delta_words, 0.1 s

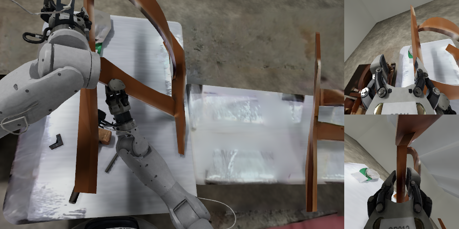R -72 671 442, -40 -51 76, 67 -73 -14, 25. L -184 441 507, -26 21 94, 94 29 19, 74. Camera 951, 19 88 44, 98 -21 0

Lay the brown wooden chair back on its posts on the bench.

R right 1 up 14 near 2 tipaway 2 tipleft 1 close 25 L tipaway 0 open 1
